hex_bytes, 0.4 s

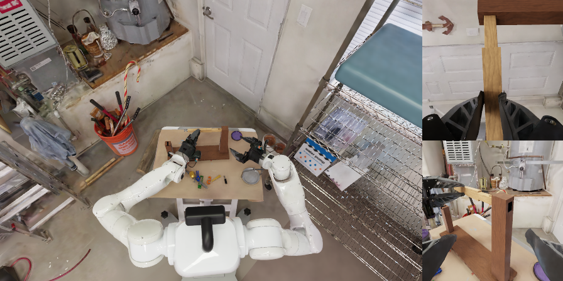R 149 1015 576, -70 30 65, 68 1 73, 85. L -52 1020 641, 44 3 90, -3 100 -2, 20. Camera 1283, 2 86 50, 100 -2 0

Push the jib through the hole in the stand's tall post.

8008008008008008000188428067CE8857F485CFFF
